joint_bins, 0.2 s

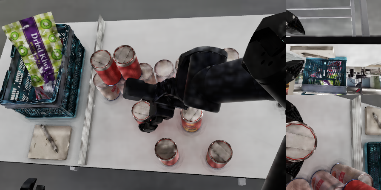R joints 89 -150 -39 -88 -65 2 14, 402 -69 73, 2 53 -85, 100 -6 -1, 64. L joints 43 35 -29 -94 126 -24 -44, 183 289 32, 95 -4 -31, 31 -2 95, 54. Camera 145 -206 866, 38 16 -91, 3 -99 -16

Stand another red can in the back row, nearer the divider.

128 128 128 128 128 129 128 131 128 128 128 128 128 128 128 141
